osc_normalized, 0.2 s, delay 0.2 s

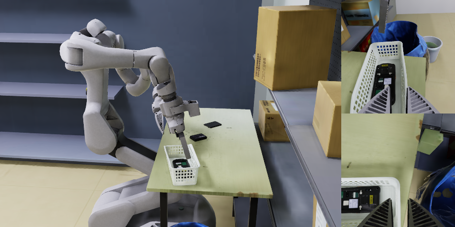R 457 -406 148, 28 5 -96, 21 -98 1, 25. L 349 -170 145, 21 -78 -59, -97 -22 -7, 25. Camera 537 -1764 813, -10 93 -34, 99 11 0

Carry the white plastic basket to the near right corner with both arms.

done
